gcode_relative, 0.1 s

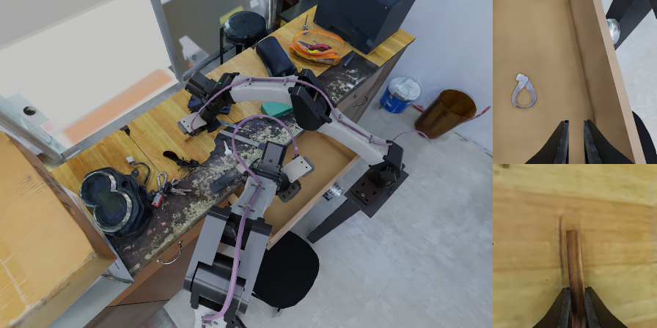R 543 -30 18, 27 46 -84, 95 1 31, 10. L 165 -129 44, -20 -61 -77, -98 18 11, 10. Camera 44 180 764, 34 -30 -89, -67 -74 0

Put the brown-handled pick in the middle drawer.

T1 G91 G1 X-1.3 Y-0.2 Z12.5 A0.0 B0.0 C0.0 S2.4
T2 G91 G1 X0.0 Y0.0 Z0.0 A0.0 B0.0 C0.0 S9.1
